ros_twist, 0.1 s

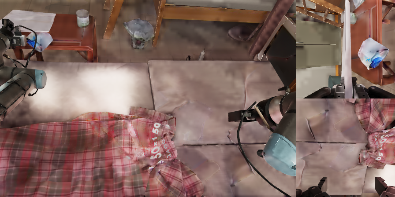R 376 -422 417, 47 1 -88, -3 100 0, 87. L 960 420 281, 94 0 -34, -34 0 -94, 14. Camera -7 1 993, 62 -17 -77, -10 -99 13

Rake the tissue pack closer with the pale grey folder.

right_twist: {linear: {x: 0.000, y: 0.000, z: 0.000}, angular: {x: 0.00, y: 0.00, z: 0.00}}
right_gripper: {position: 0.087}
left_twist: {linear: {x: -0.043, y: -0.060, z: 0.026}, angular: {x: 0.02, y: 0.03, z: -0.24}}
left_gripper: {position: 0.000}
